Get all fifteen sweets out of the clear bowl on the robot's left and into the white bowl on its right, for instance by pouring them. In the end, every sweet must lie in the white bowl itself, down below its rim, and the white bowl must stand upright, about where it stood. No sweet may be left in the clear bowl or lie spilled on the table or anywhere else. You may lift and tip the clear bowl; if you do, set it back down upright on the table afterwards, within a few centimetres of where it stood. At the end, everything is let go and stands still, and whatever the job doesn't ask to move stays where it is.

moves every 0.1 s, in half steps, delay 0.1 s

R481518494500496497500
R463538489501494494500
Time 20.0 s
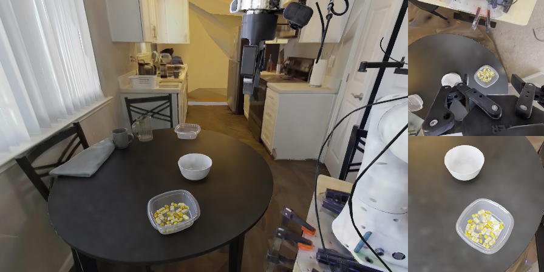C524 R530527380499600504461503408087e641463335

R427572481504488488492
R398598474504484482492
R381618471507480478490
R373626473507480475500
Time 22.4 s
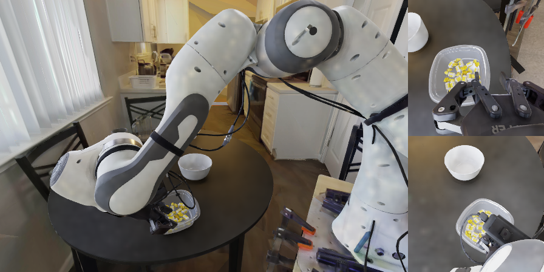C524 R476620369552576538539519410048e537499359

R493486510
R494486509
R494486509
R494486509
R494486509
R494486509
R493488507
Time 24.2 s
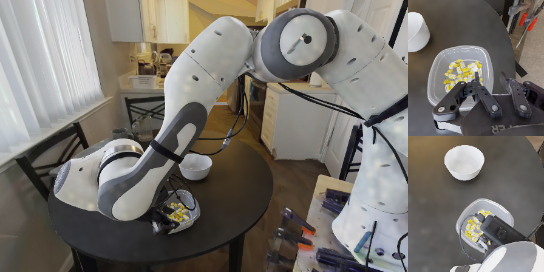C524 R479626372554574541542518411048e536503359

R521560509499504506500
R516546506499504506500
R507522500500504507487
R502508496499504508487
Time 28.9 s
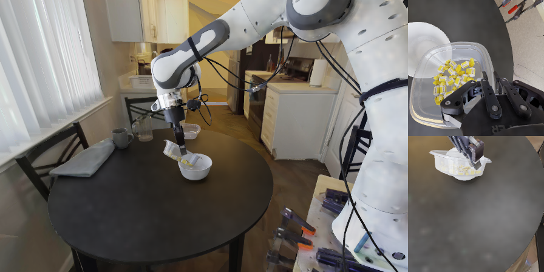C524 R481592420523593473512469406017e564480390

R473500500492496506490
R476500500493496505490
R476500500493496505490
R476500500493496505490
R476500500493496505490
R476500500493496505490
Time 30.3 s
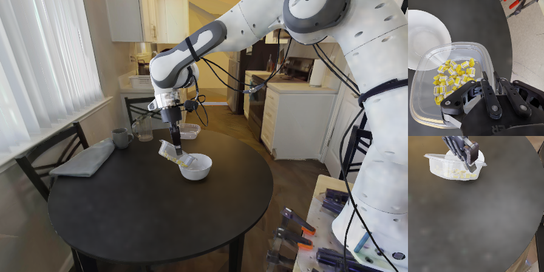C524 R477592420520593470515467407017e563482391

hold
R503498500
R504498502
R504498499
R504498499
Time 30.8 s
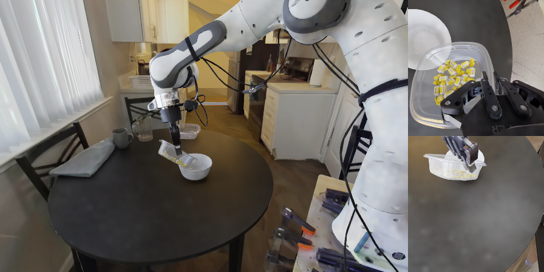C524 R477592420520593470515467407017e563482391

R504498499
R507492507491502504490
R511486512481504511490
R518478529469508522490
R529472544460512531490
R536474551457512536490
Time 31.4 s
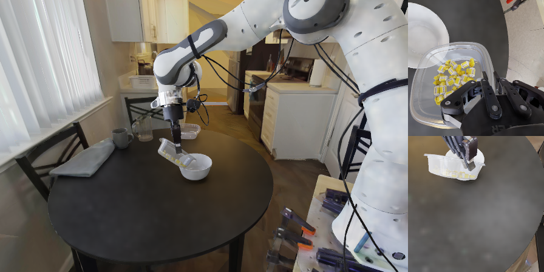C524 R477591421512591461515459410017e565482394

R539476548456512539490
R538486537459510536490
R534492527463510534490
R534498520464508533490
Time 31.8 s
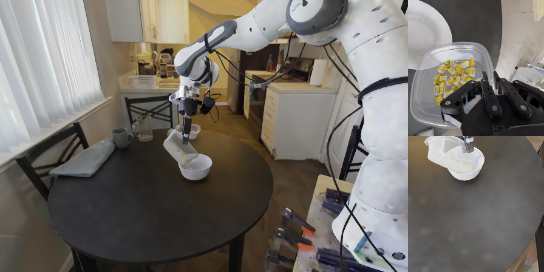C524 R482587431491581442519444419017e573483402

R533500518464508533490
R536502519466508534490
R538502522466508534490
R539504524467510533490
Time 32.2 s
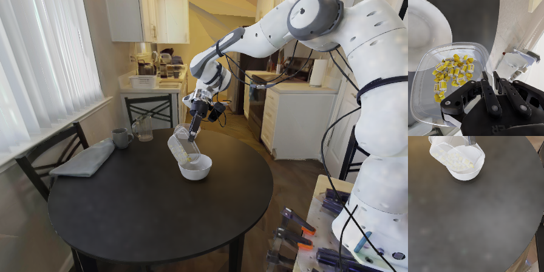C524 R486587437475567430526435428017e579486409

R539502524467510536490
R537502525467510536490
R537502525468508538490
R536502526468508538490
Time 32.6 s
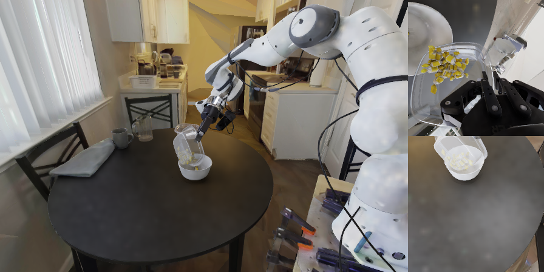C524 R493589442461550423534430437017e586492416

R534502527468508538490
R526500523473508534490
R521500519478506528490
R510496510484504519490
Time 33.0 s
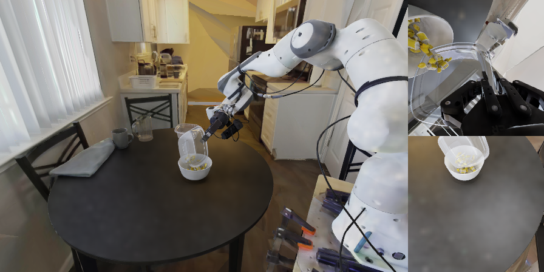C524 R499591446450531419544429445017e592499423

R501492502491500511490
R497488495495498506490
R495486493
R498488494
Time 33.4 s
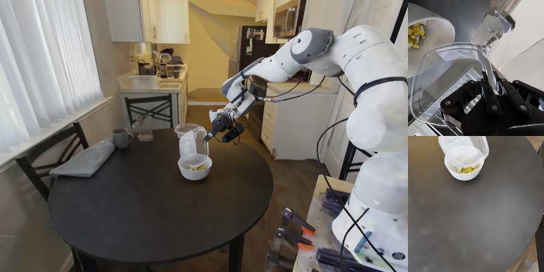C524 R500591448447525419547429447017e594503426

R501490494
R503494493
R504494492
R504494492
R504494492
R504494492
R504494492
R503496493
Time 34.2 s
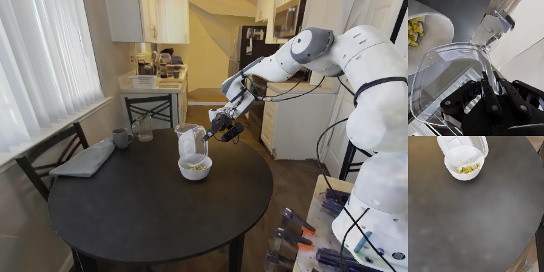C524 R499590447447524419548430448017e594504426

R504498495
R505500497
R505500497
R503500498
R503500498
R503500498
R503502498
R503502498
R503502498
R503502498
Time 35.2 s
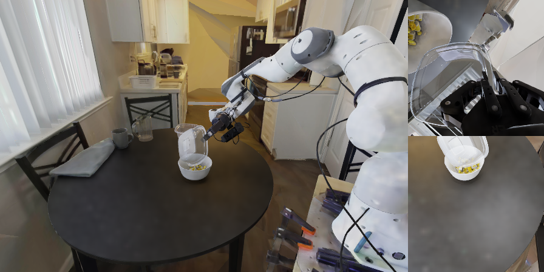C524 R500590447447523418549430448017e594503426

R503500498
R503500498
R501492487508496484490
R498482477516492474490
R493472456535484456490
R489464439551480441490
R484466418564476432490
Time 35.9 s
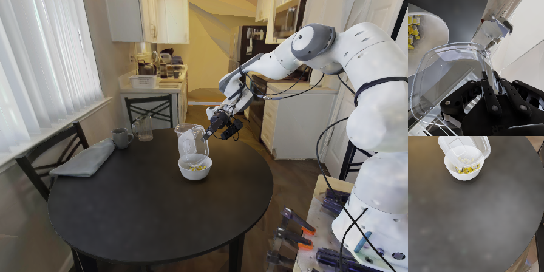C524 R499588445454532417544427447017e592499423

R485468407572476429490
R491486398576476431490
R500500400577478435490
R503520397578478440490
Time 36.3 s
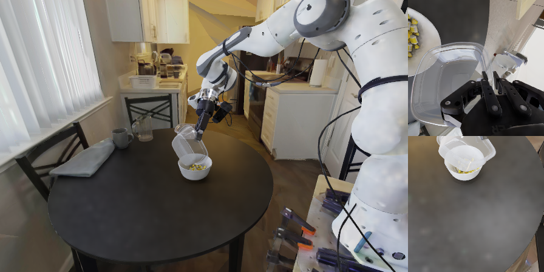C524 R493584430484567428530434431017e582483407

R502534400578480444490
R499548398579480449490
R493556397578480454490
R487566396577478460490
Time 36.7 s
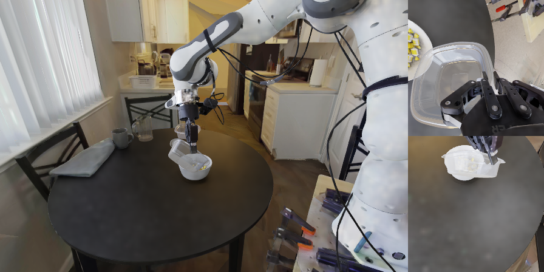C524 R490589412517589457523454414017e573475391

R483574397578478464490
R478584400576480468490
R469596402571480472490
R466610411569480476490
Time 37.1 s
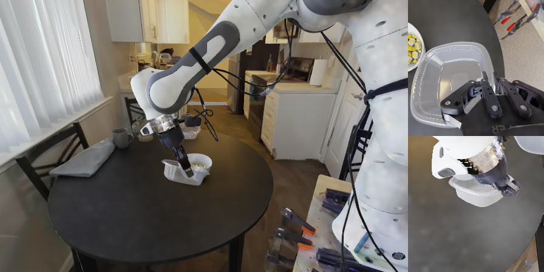C524 R488602390542591501529487405017e559477377

R465618420567480474490
R462616436558484478490
R459612446552488483490
R460600467535494490490
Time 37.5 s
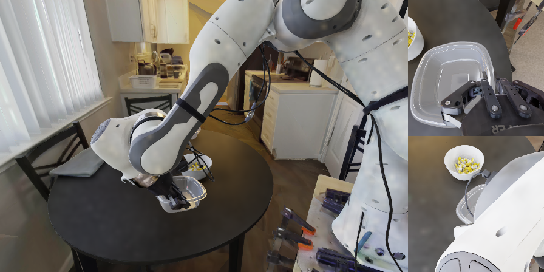C524 R486617377551581529539508408017e546488368

R464590484524498495490
R468568500513500498490
R474548509508500501490
R477524512507500503490
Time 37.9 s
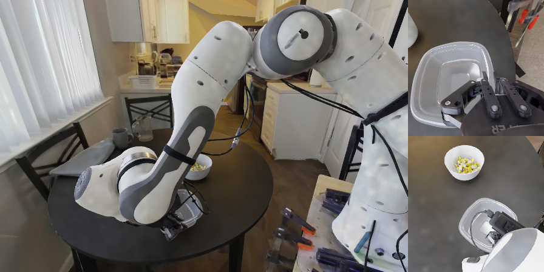C524 R484632372553576538541516410017e537501362

R480506510507500503490
R482502506
R485500503
R487500502
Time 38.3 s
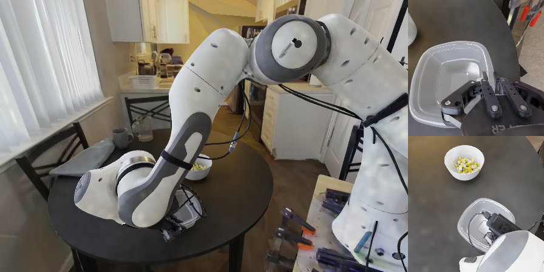C524 R483634373554575538540517410017e536503362

R487500502
R487500502
R487500502
R487500502
R488500504
R490500503
R494500502
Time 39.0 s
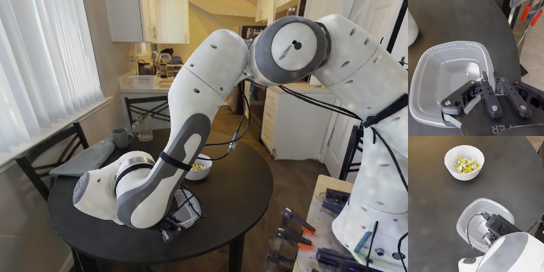C524 R482634373553575539540518410017e535504362

R496500501
R497500502
R497500502
R497500502
R497500502
R497500502
hold
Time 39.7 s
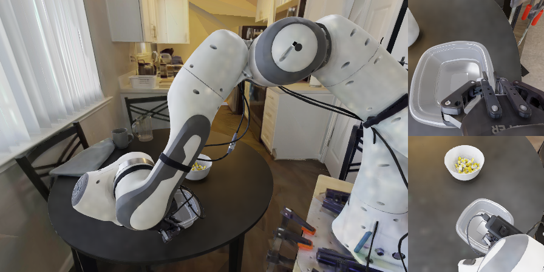C524 R482634373553575540541519411017e535504361

hold
R498500501500500500522
R500500500500500500522
R500500500500500500522
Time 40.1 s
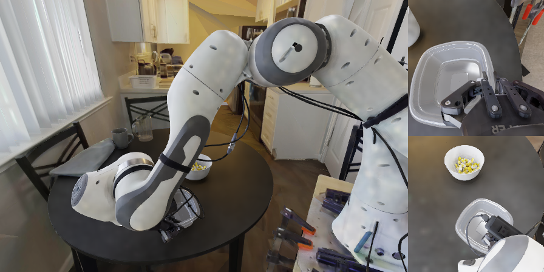C524 R481634373553575540541519411022e535504361

R500500500500500500513
hold
hold
hold
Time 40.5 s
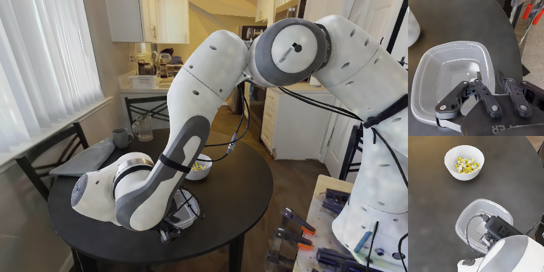C524 R481634373553575540541519411040e535504361

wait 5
R493470493500500500512
R486442488500500500512
R475388479499500498521
R471344469497500500512
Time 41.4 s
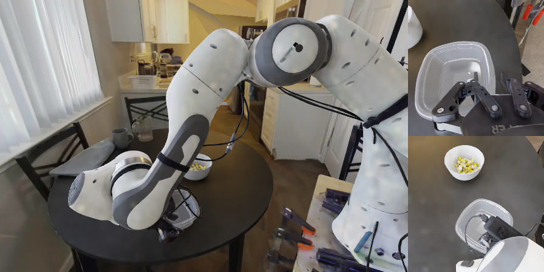C524 R480631373553574541540521411052e535503360

R472318464494498499523
R477308465492498499513
R487342472492498499524
R497380478492500499515
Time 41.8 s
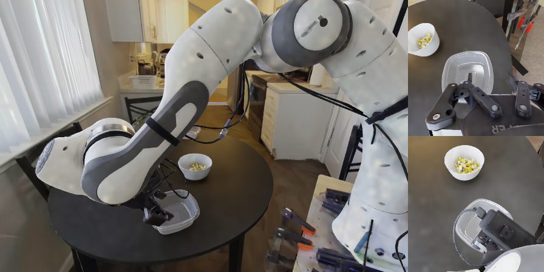C524 R473603369552574543540523411075e539495357

R505434487492500496512
R510472490492500496500
R511492492491498494500
R511498492492498496500
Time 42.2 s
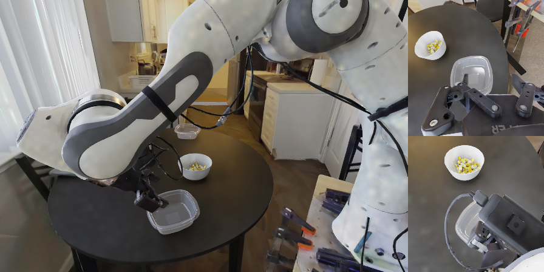C524 R472595368551575543540523411087e542491356

R511498492492498496500
R511498492492500496500
R511498492492500496500
R511498492492500496500
R510498490492500496500
R510498490492500496500
R508498494493498497500
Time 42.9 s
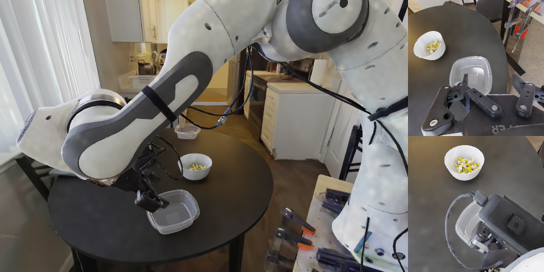C524 R473595368552574542540522411087e542491356

R507498495493498497500
R507498495493498497500
R507498495493500497500
R507498495494500499500
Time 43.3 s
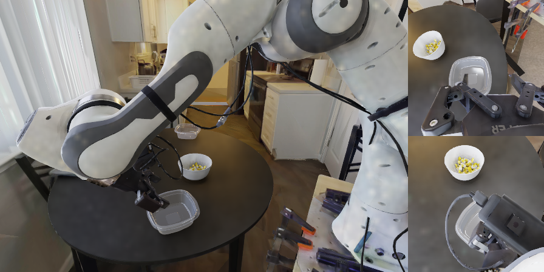C524 R473595368552574542541521411087e542491356

R507498495
R507498495
R507498495
R507498495
R506498498
R504496499
R504496502
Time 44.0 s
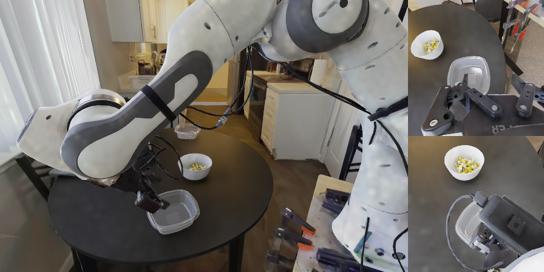C524 R473596367553575541541520411087e542491356

R504496502
R503496500
R503496500
R503496500
R503496500
R503496500
R503496500
R503498500
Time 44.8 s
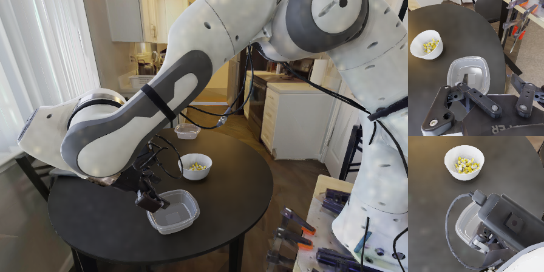C524 R473595367553575540541519411087e542491356

hold
hold
hold
hold
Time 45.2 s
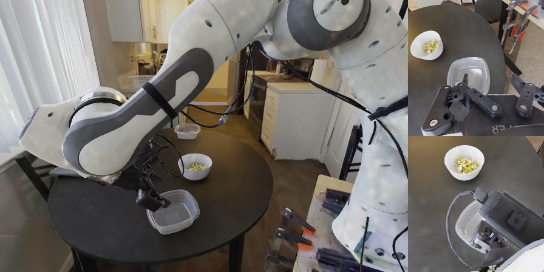C524 R474595367553575540541519411087e543490356

hold
hold
hold
hold
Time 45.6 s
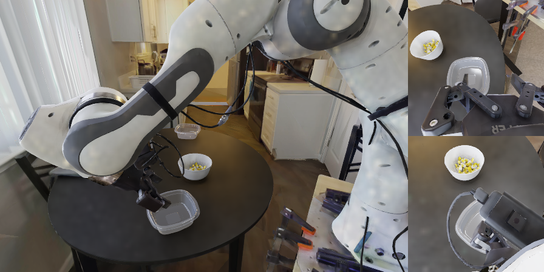C524 R474595367553575540541519411087e543490356

done
